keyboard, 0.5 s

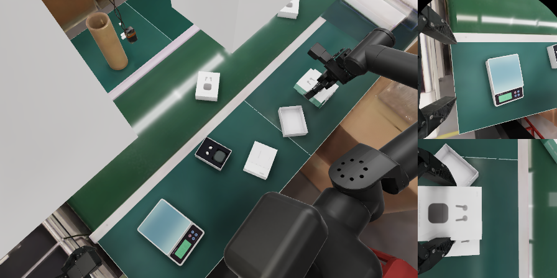R 431 972 578, -15 98 15, 70 0 72, 98. L -317 915 -78, 28 93 25, 65 0 -76, 108. Camera 1075, 0 94 34, 100 0 0

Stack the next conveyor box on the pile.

R> d3 f1 x3
